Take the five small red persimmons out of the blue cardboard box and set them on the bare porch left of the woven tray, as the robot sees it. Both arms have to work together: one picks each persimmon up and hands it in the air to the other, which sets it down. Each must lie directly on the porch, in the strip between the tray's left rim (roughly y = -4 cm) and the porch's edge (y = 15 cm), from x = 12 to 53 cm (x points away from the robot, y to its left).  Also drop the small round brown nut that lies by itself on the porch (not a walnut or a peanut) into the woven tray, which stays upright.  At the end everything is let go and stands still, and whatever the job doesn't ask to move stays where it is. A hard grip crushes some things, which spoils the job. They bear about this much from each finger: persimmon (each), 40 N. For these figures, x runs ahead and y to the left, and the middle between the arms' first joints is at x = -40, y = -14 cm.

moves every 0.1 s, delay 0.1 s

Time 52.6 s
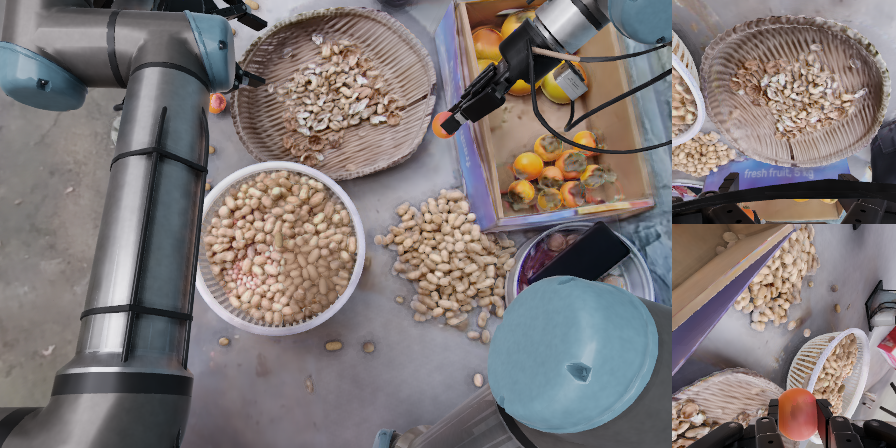C581 R549669319435565460461427444033 L491660337575566498502500600082

R413494543477560513490 L578511493500503493500
R416493541478559512490 L570522494500502495500
R429493534481550511490 L558527496500501497500
R440494528484541510490 L548530497
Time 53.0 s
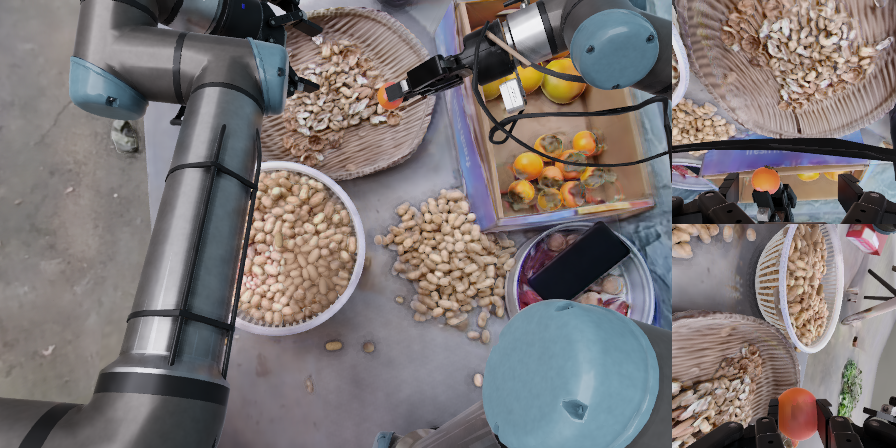C581 R528669330416553487449416482033 L509662335578562497504500600082

R459494517489528507490 L538528497
R474495510493517505490 L531525498
R486496504497509503490 L522518498
R493497501499504502490 L514513498
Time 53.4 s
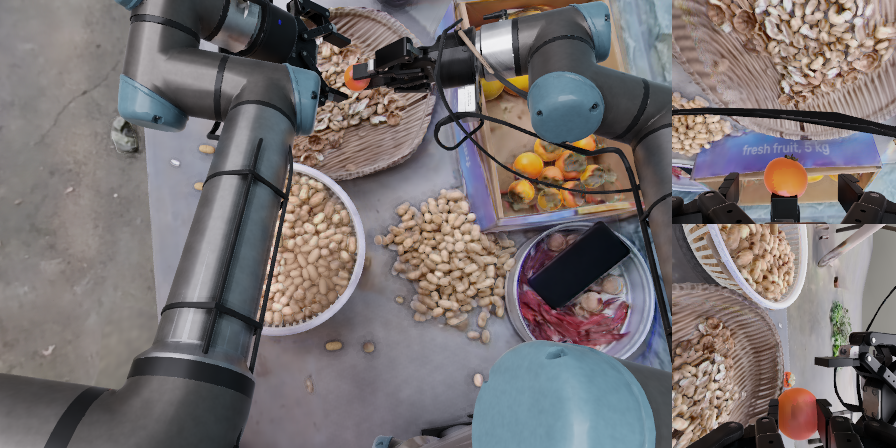C581 R519668334412547502453412501033 L518668335579561497504500600082

R496498500 L508508499
R498499499 L505506499
L503504499
L502504499
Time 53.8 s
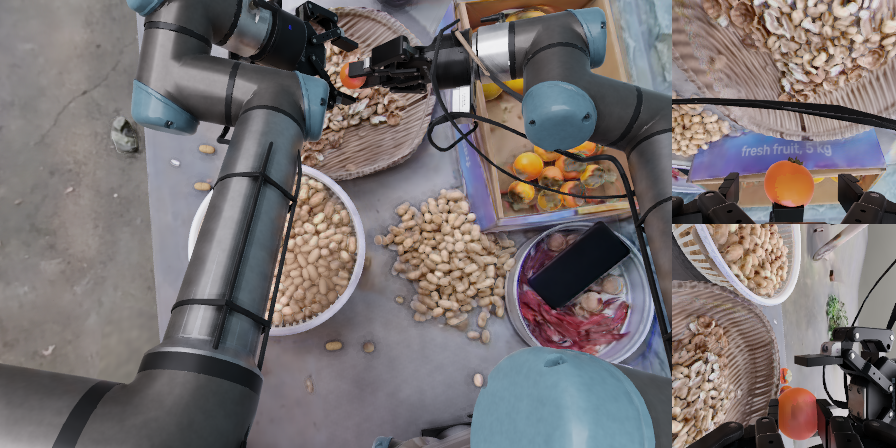C581 R518667334412546504454411502033 L519669335579561497504500600082

L501503499
L500502500
hold
hold
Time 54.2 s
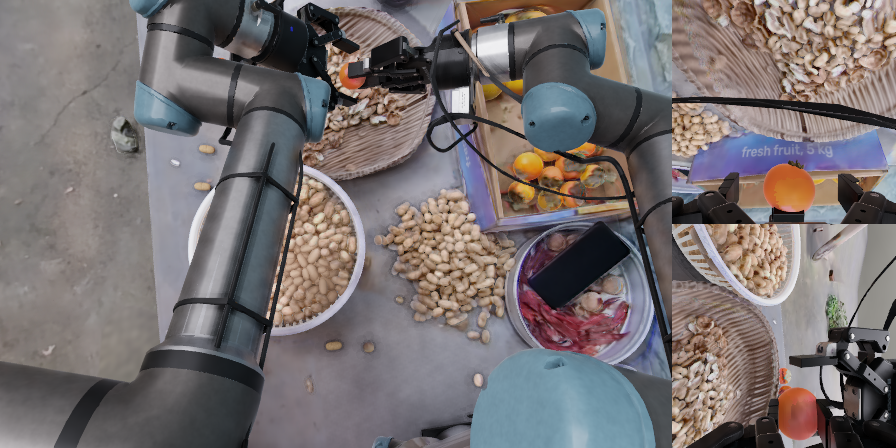C581 R518667334411546504454411502033 L520670334579561496505500600082

hold
hold
L500499500500500500460
L500499500500500500460
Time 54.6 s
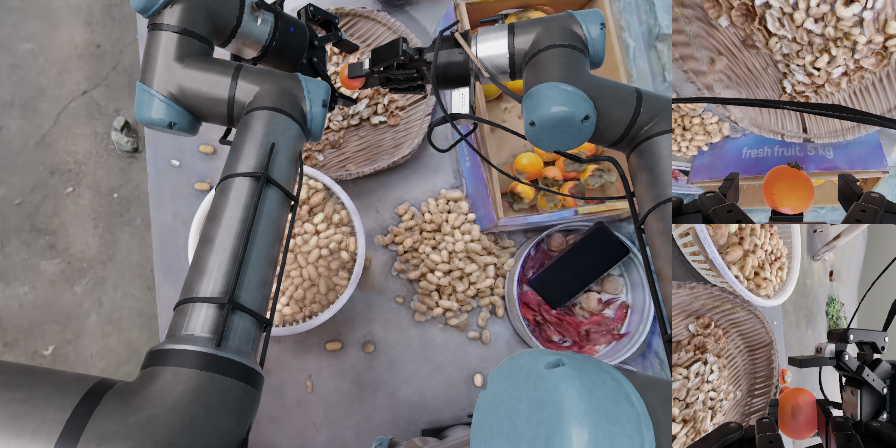C581 R518667334412546504454411502033 L520670334579561496505500600082

L500499500500500500460
hold
L500499500500500500460
L500499500500500500460
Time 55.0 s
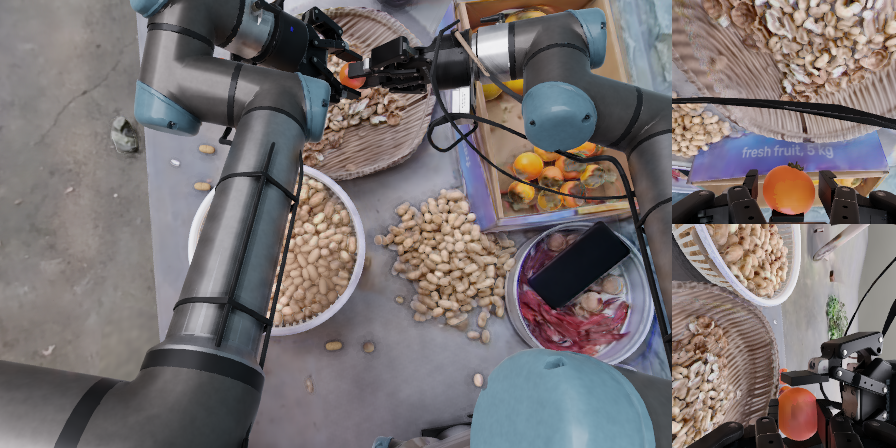C581 R518667334412547504453411502033 L520670334579561496505501600042

L500499500500500500460
L500500500500500500460
L500500500500500500464
L500500500500500500464
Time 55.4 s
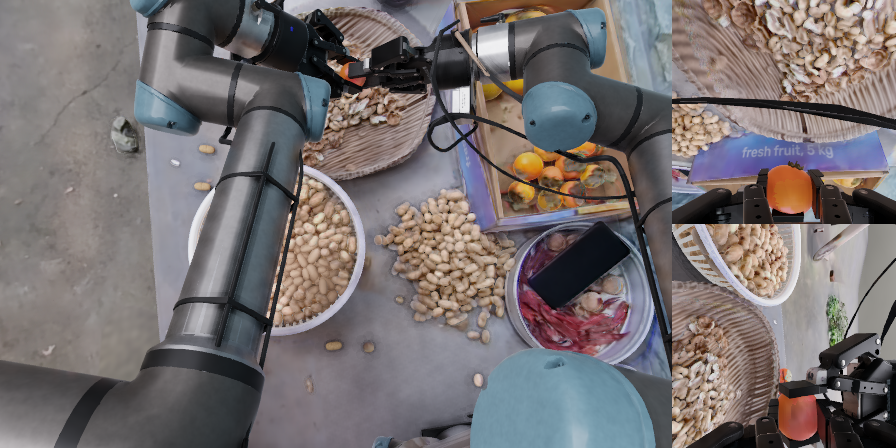C581 R518667334412547504453412502033 L520670334579561496505501600035

L500500500500500500464
hold
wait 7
R500499500500500500514 L500498500
R500497500500500500514 L500497500
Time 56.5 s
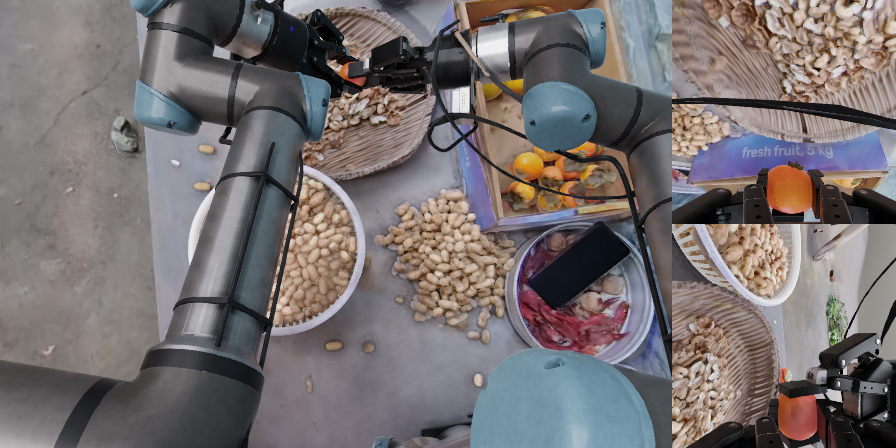C581 R518667334412547504453411502033 L520670334579562496505501600035

R512491499500500499514 L489490500
R524485498500500499514 L478484501
R532484483501498494511 L452484500501499504490
R536485468502496489500 L430486499500497507490
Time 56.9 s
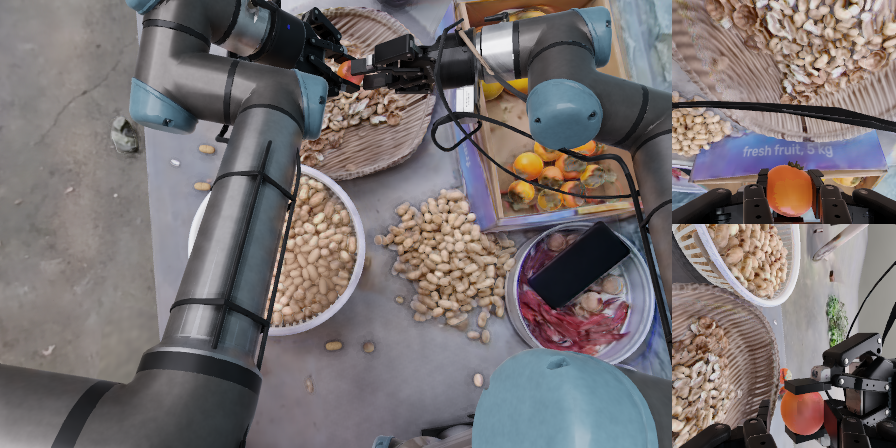C581 R521665334412547503453412502047 L517668334579562496505501600035

R529495440504492481500 L410498497500495513490
R521505417506489473500 L397509494500494517490
R515514398507486467500 L389518493499493520490
R511519387508484463500 L385524491499493521490
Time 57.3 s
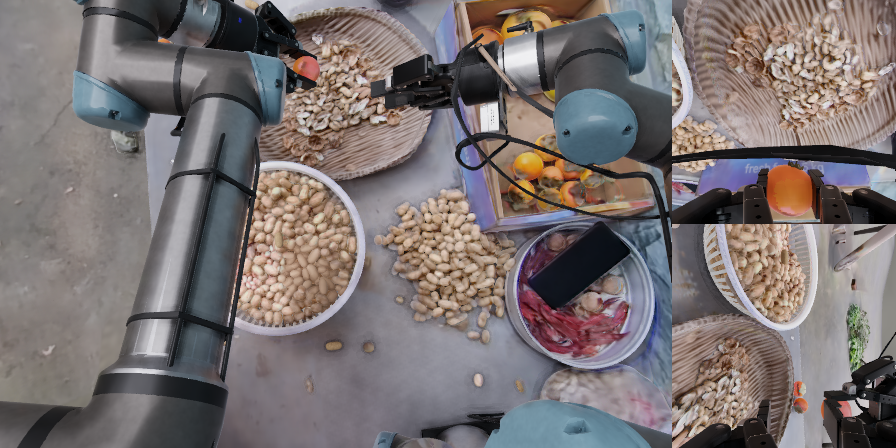C581 R528664319421561500439421496047 L495668334572570499501501600035

R508522380509483461500 L383527491499493522490
R507523377509483459500 L382528491499492522490
R507523376509483459500 L382530491499492522490
R508523376509483459500 L383532491499492522490
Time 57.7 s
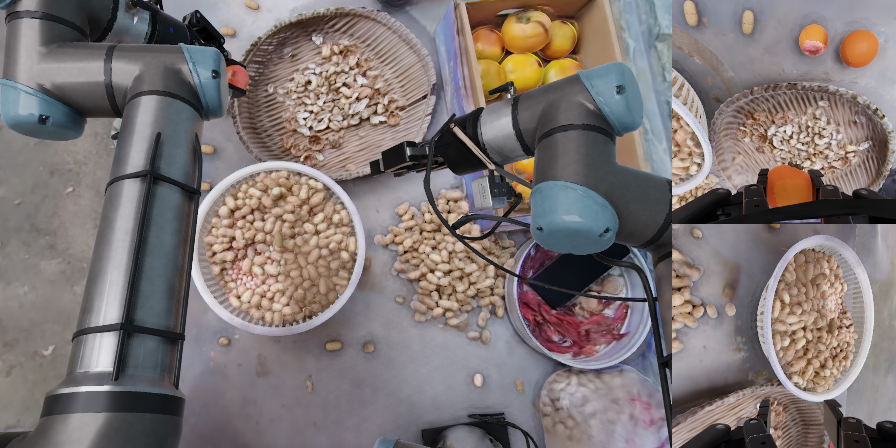C581 R529669290445584495418445481047 L467675332558582502494501600035

R508525377509483459500 L398545492499493520490
R508527378509483460500 L414559493499494517490
R507537382508485464500 L441577495499496512490
R506546386508486468500 L464591496499497508490
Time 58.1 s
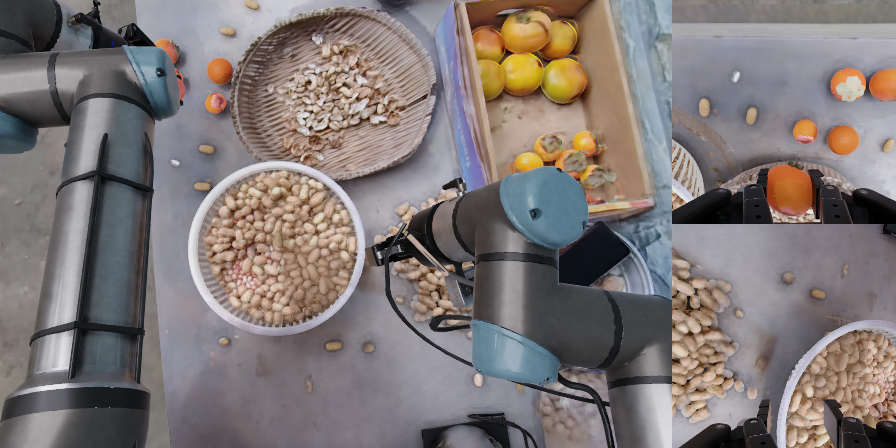C581 R530676261477597495409477466047 L444685331544590505488500599035

R504559398506489475500 L481586497499499504490
R503569408505492482500 L491577498
R501567428503495488500 L496561498
R500561443502497493500 L498549498
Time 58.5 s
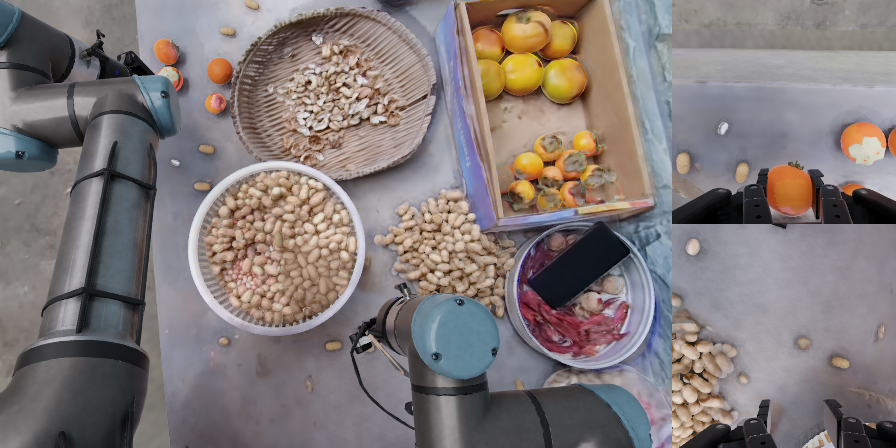C581 R530690237497600499410497457047 L440705331541591505488500599035

R500543463501498496500 L499533498
R500528477 L499522499
R500515487 L499513499
R500507493 L499508499
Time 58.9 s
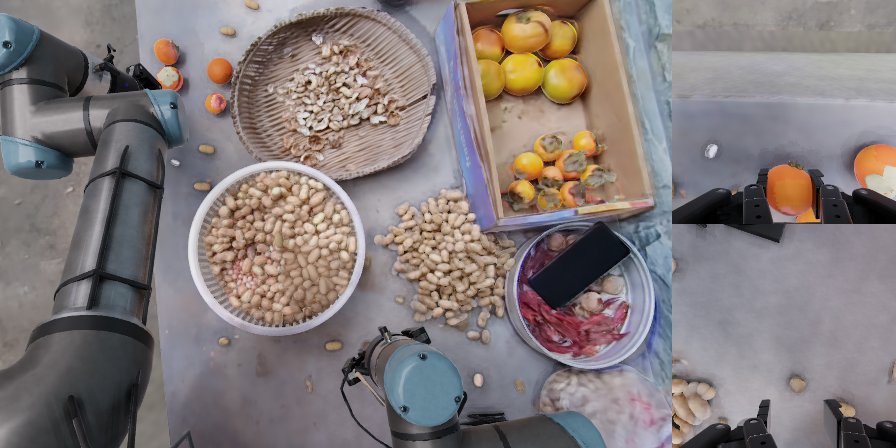C581 R530700228500600500410500456047 L440712330541591505488500599035

R500503497 L499505499
R500502498 L499504499
L499503499
L499502499
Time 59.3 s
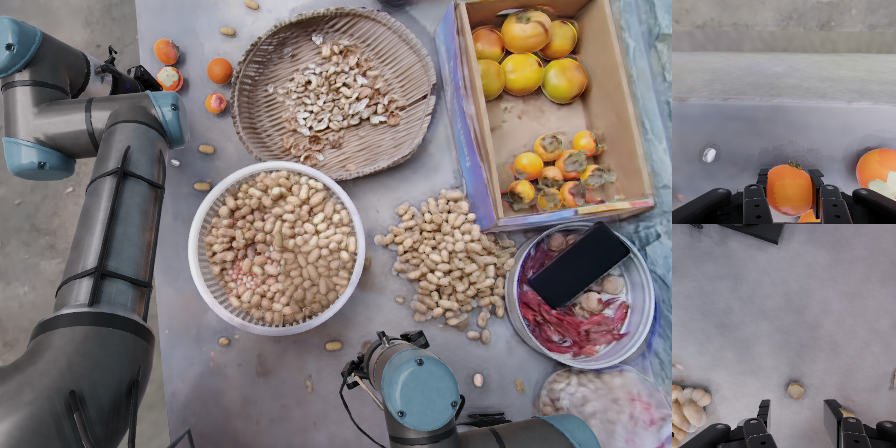C581 R530701227500600500410500456047 L440713330541591505488501599035

hold
hold
hold
hold
R499513500500501500491 L500499500501500500520
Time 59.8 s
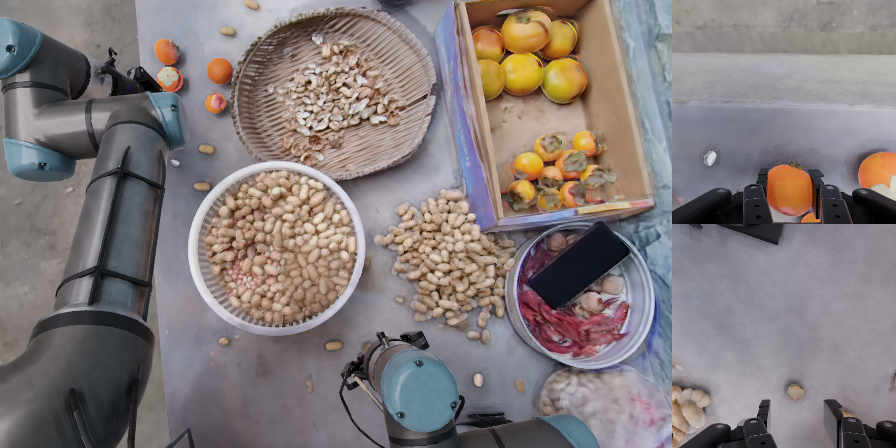C581 R530701227500600500410500456047 L439713330541591504488501599035

R498526500500502500491 L501499500501500500520
R498537500500502500491 L500499500501500500520
R498544500 L500498501500500500520
R499540499 L500497501500500500518
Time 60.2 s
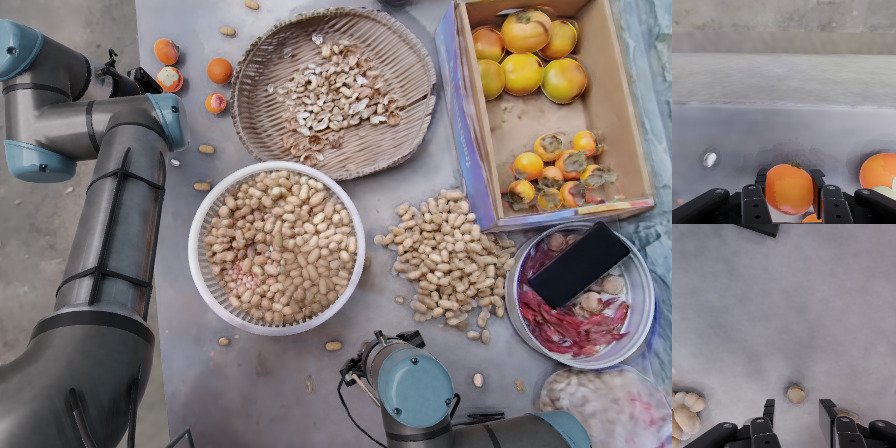C581 R530707228500600500410500457038 L439714330541591505488500599053

R499534499 L500498501
R499524499 L500498501
R500515499
R500508499
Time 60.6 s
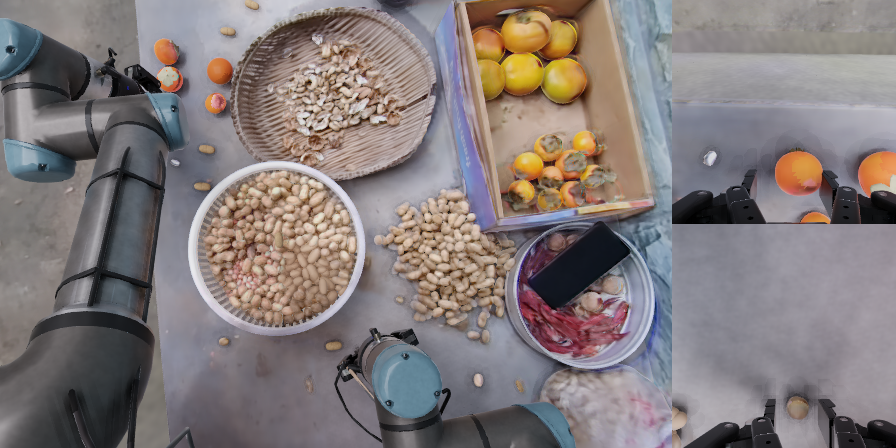C581 R530714227500600500410500457038 L439713330541591505488500599055

R500504499
R500502500
hold
hold
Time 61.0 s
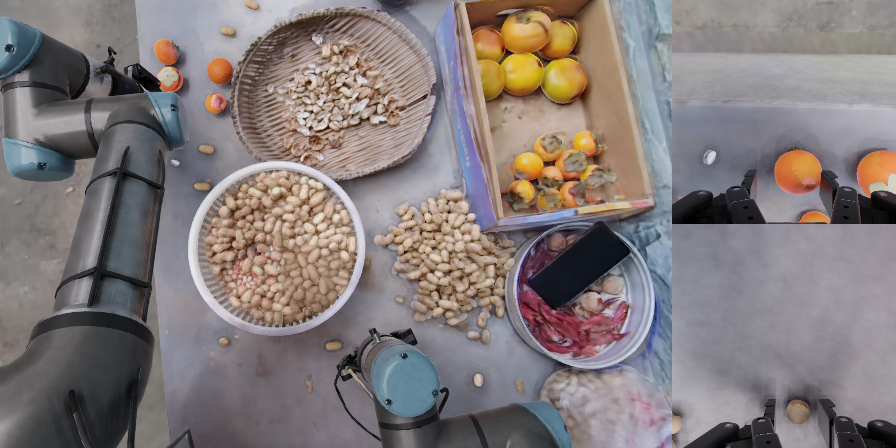C581 R530715227500600500410500457038 L439713330541591505488500599055

R500500500500500500462 L496490499
R500500500500500500462 L491480498
R500500500500500500462 L482459497
L474440495
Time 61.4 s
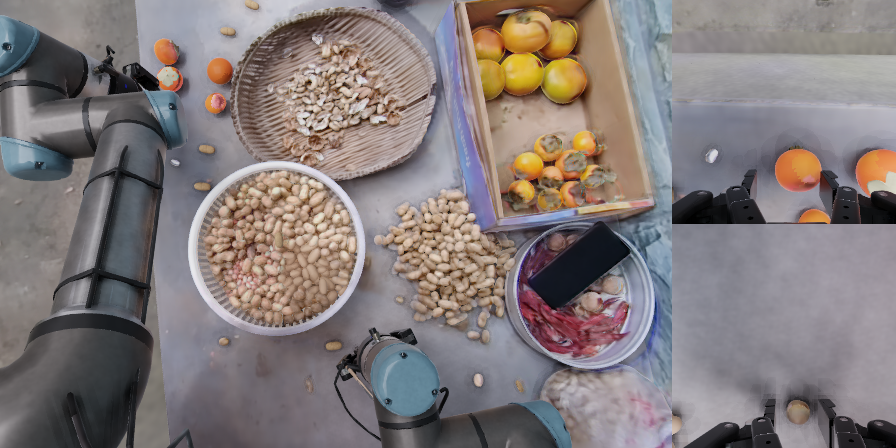C581 R530715227500600500410500457024 L438710330541591505488501599055

R500500500500500500476 L467424492
R500500500500500500482 L462412490
R500487502500500500482 L461410488
R500473504500500500482 L461410487
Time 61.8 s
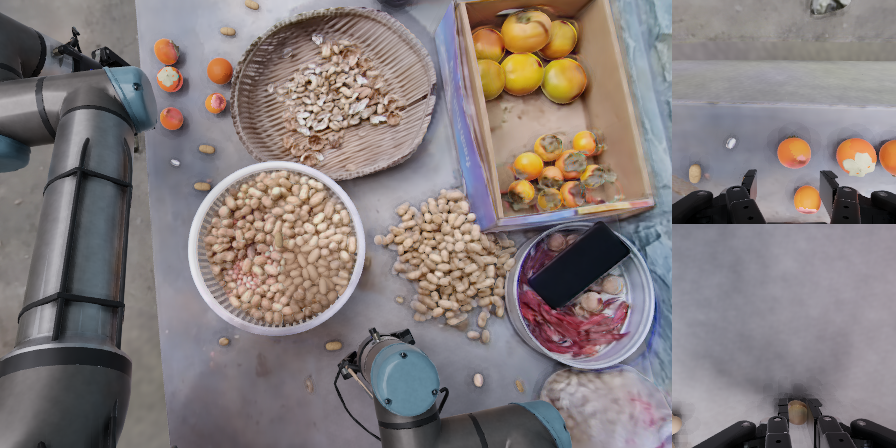C581 R530715227500600500410500457018 L430692328541591505488501599055

R500447509 L467423489
R501425513 L473436490
R500409525 L481456493
R500400535 L488473495
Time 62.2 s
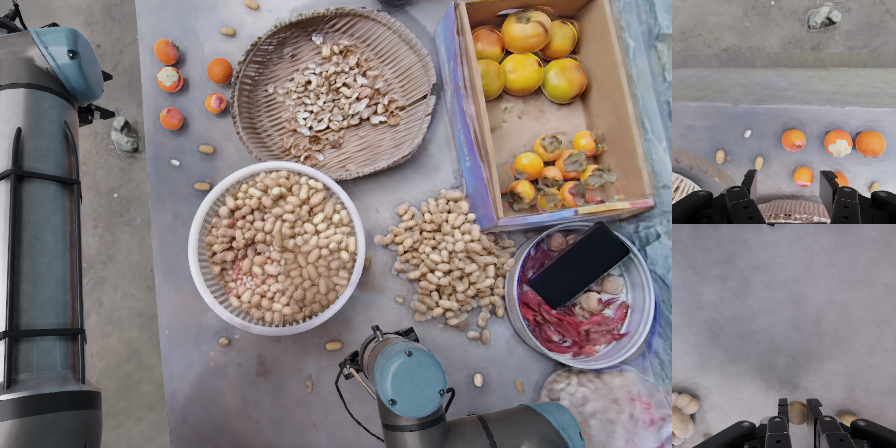C581 R530703230500600500410500457018 L423674326541591505488501599055

R498409556 L493485497
R497421574 L496493499
R495445592 L498497499
R494466606 L499498500
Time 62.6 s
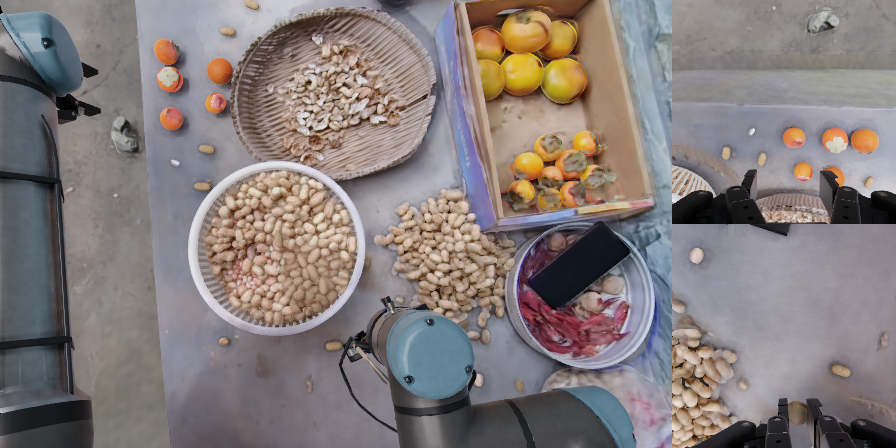C581 R529682244500600500410500457018 L421671325541591505488501599055

R493483614
R492495619
R492501621
R491505622
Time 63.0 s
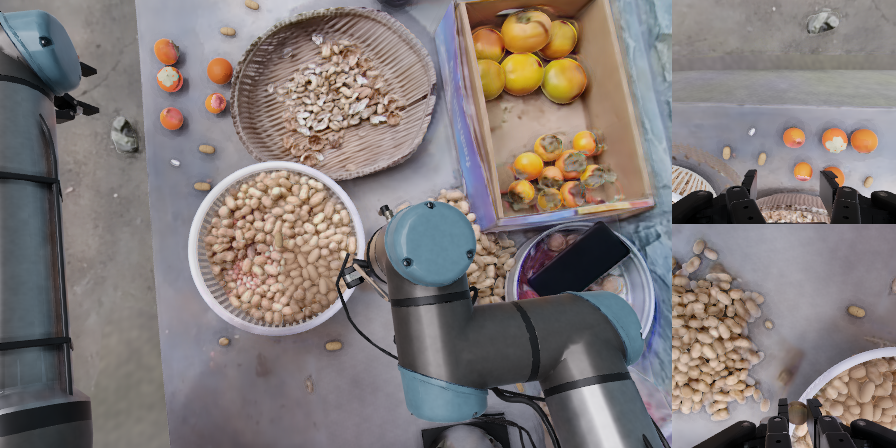C581 R527677271500600500410500457018 L421670325541591505488500599055

R491506623
R491507623
R491513620
R491518616
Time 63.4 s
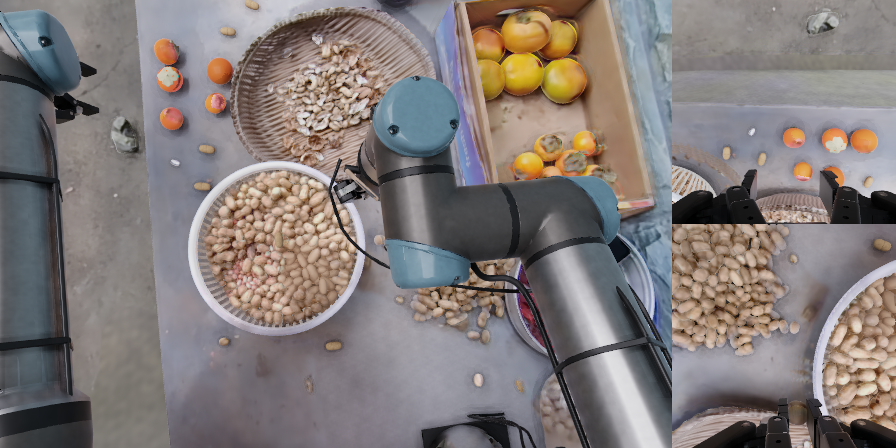C581 R525679300500600500410500457018 L421670325541591505488500599055

R491531605
R491542596
R492554580
R492563567
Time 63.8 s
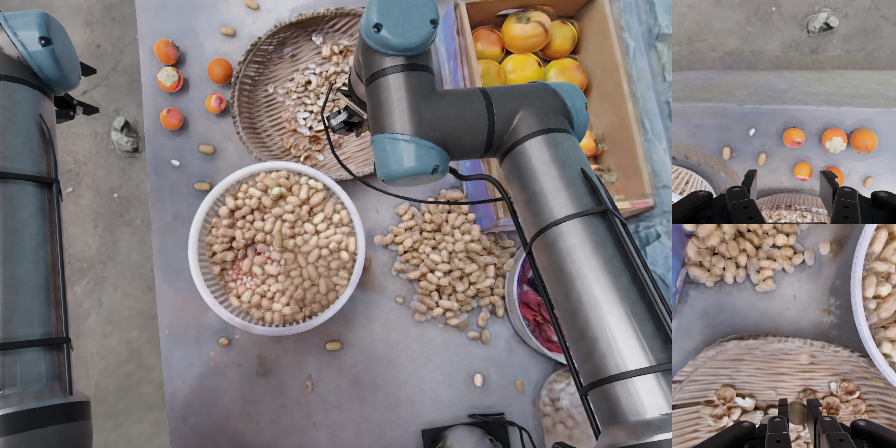C581 R523686325500600500410500457018 L421670325541591505488500599055

R493561551
R494557538
R496541525
R497527515
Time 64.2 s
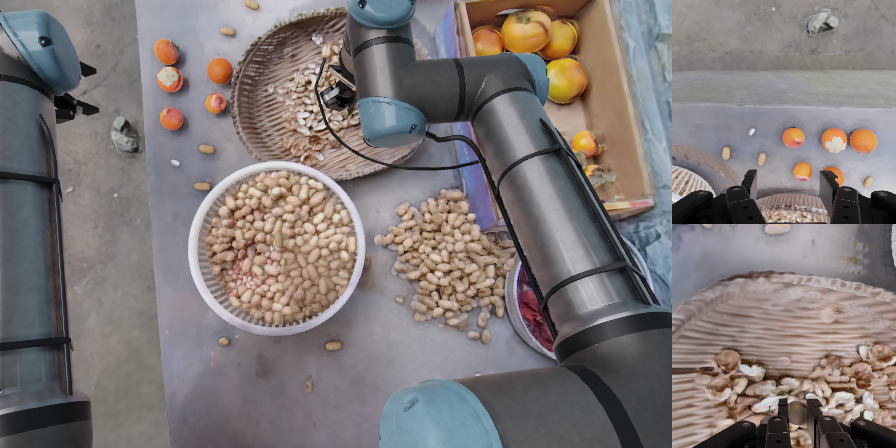C581 R521700336500600500410500457018 L421670325541591505488500599055

R498515508
R499507504
R499503503
R499501502
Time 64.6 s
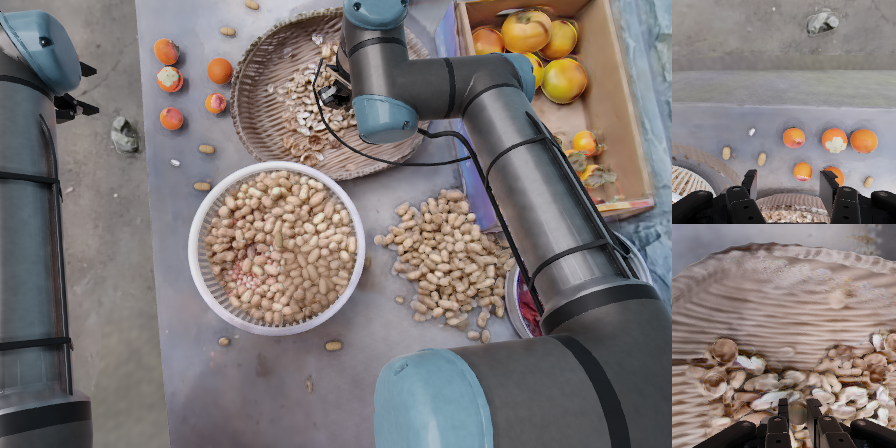C581 R521704338500600500410500457018 L421670325541591505488500599055

hold
hold
hold
hold
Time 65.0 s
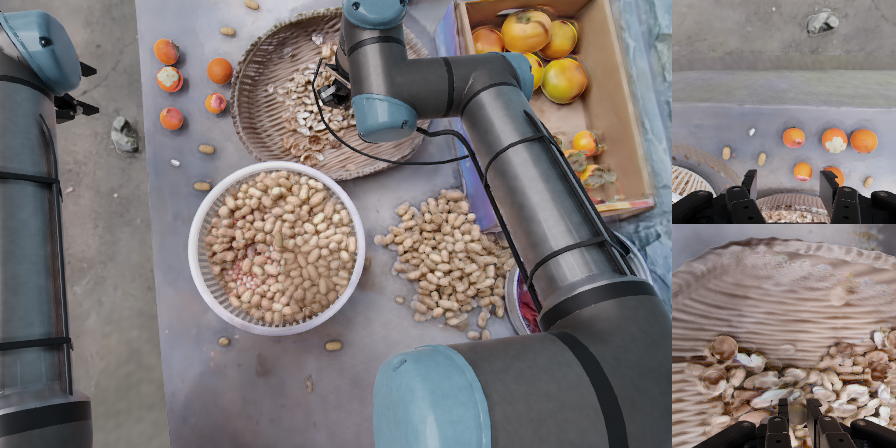C581 R521704339500600500410500457018 L421670325541591505488500599055

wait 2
R501498499500500500537
R501497499500500500537
R501486499500500500537
R502475498500500500537
